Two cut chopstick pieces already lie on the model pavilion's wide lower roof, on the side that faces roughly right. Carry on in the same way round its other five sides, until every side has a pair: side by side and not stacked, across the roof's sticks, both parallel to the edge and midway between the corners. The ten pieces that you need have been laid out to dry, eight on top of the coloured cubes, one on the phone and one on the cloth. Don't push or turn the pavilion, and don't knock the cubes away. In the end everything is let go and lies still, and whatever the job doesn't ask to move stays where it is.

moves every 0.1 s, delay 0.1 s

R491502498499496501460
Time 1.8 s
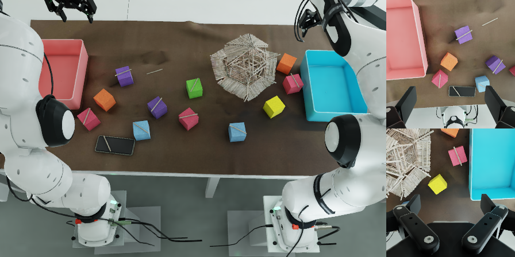C567 R608704420500600495599500489088e602652305 L402694430501600496600498491088e399655318

R482505497498491502460
R470509494497485503460
R460512491495481505464
R454514489494478506480
R452514488494477507489
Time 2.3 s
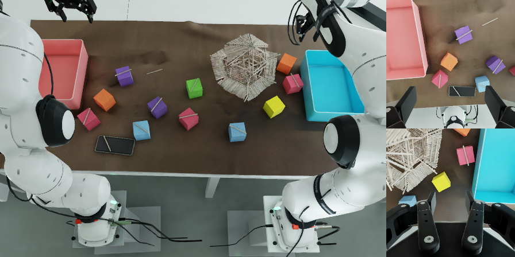C567 R600706419499600493600501503042e601652306 L402694430501600496600498491088e399655318

R452514488494477508500
R453514487494477508500
R453514487495476508500
R453514487495476508500
R453513487495476509500
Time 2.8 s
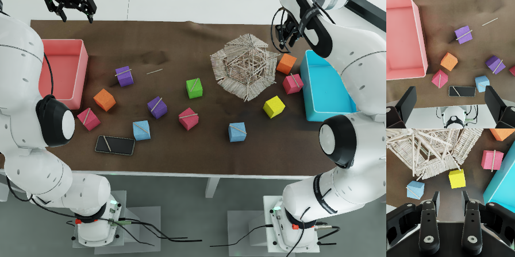C567 R582711417494599486594510532036e599653308 L402694430501600496600498491088e399655318

R453513487495477509500
R454513488495477510500
R454513488495477510500
R454513488495477510500
R453513489496477510500
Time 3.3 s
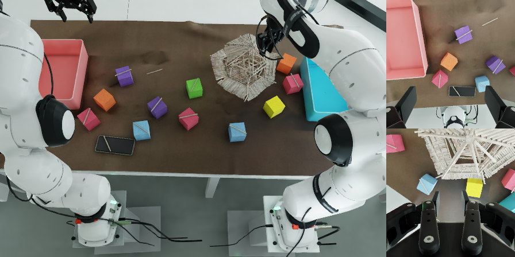C567 R565716414489597480580521557036e596654311 L402694430501600496600498491088e399655318

R453513490496477511500
R453513491497477511500
R453513493497478512500
R452513495498478512500
R452514496498478513500
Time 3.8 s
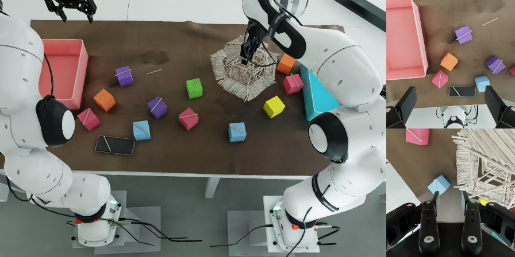C567 R546723409485594471555533577036e593656315 L402694430501600496600498491088e399655318

R451515497499478513500
R451516498499478514500
R451517498499478514500
R452518498499479514500
R452518498499479515500
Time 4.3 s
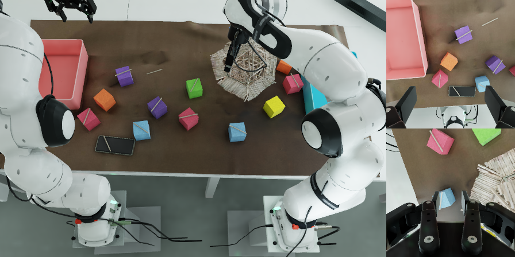C567 R531729406481592465529539587036e590658320 L402694430501600496600498491088e399655318

R452519498499479515500
R452519498499479515500
R452520498500479516500
R452520498500480516500
R453521498500480517500
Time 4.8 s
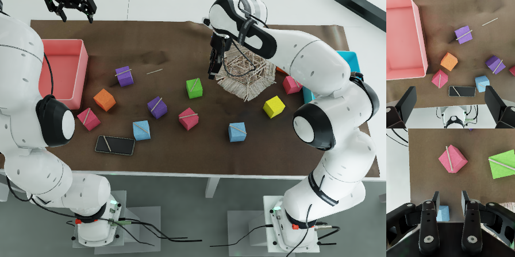C567 R515738404477588459498542591036e587662326 L402694430501600496600498491088e399655318

R453521497500480517500
R453521497500481517500
R452521497500481517500
R451521497500481517500
R451521497500481518500
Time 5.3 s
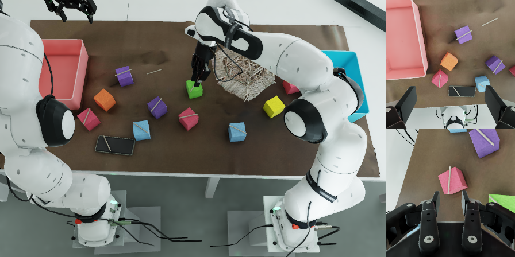C567 R499748401473584453465537586036e582668334 L402694430501600496600498491088e399655318

R451521498500482518500
R451521498500482519500
R451521498501482519500
R451521498501482519500
R451520497501483519500
